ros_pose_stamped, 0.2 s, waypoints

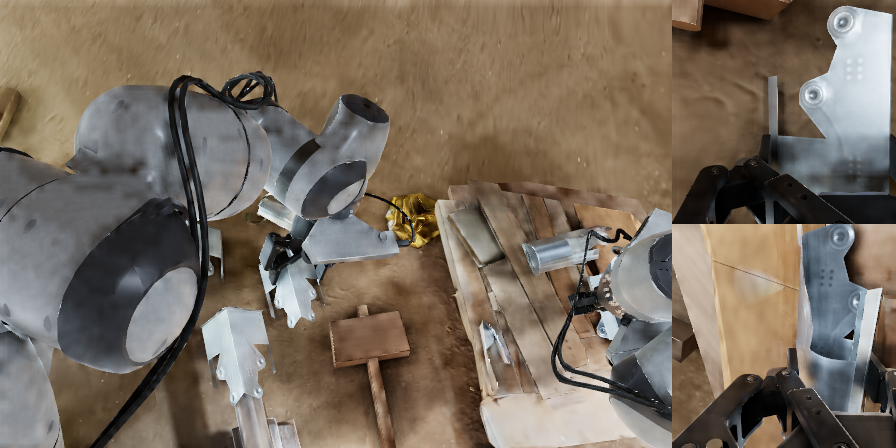R 428 -316 132, 26 -17 -95, -31 91 -26, 47. L 427 150 23, -39 25 -89, -38 83 40, 80. Camera 86 30 975, 43 7 -90, 15 -99 0
right_pose: {position: {x: 0.4278, y: -0.3158, z: 0.1321}, orientation: {x: -0.175, y: 0.971, z: -0.111, w: 0.116}}
right_gripper: {position: 0.0474}
left_pose: {position: {x: 0.4265, y: 0.1500, z: 0.0233}, orientation: {x: 0.234, y: -0.942, z: -0.172, w: 0.166}}
left_gripper: {position: 0.0802}

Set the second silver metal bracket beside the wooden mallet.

right_pose: {position: {x: 0.4275, y: -0.3157, z: 0.1324}, orientation: {x: -0.174, y: 0.972, z: -0.112, w: 0.115}}
right_gripper: {position: 0.0086}
left_pose: {position: {x: 0.4258, y: 0.1503, z: 0.0250}, orientation: {x: 0.234, y: -0.942, z: -0.172, w: 0.166}}
left_gripper: {position: 0.0403}
